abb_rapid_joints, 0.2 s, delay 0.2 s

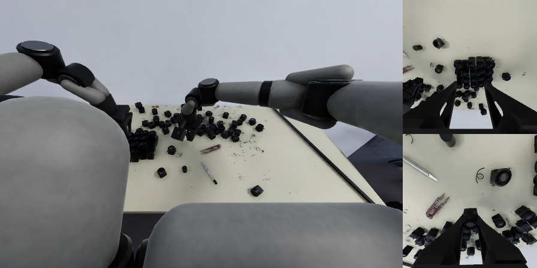R joints -67 6 -73 -76 -22 -7 -78, 485 108 65, -1 0 -100, 37 93 0, 26. L joints -39 84 -26 -108 -21 -80 -73, 397 332 170, 0 0 -100, 0 100 0, 54. Torso joints 520. Base. Camera 64 62 510, 69 0 -72, 0 -100 0
T_ROB_R: MoveAbsJ [-66.9,6.2,-72.8,-75.8,-22.1,-7.2,-77.6], vmax, fine, tool0;
T_ROB_R: g_MoveTo 26.1;
T_ROB_L: MoveAbsJ [-38.9,84.4,-25.7,-107.9,-20.8,-79.8,-72.6], vmax, fine, tool0;
T_ROB_L: g_MoveTo 54.1;
Set_torso [520.0];
Set_base [0.0,0.0,0.0];

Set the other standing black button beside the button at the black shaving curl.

T_ROB_R: MoveAbsJ [-65.7,2.9,-72.4,-73.0,-23.3,-7.1,-77.7], vmax, fine, tool0;
T_ROB_R: g_MoveTo 22.5;
T_ROB_L: g_MoveTo 54.7;
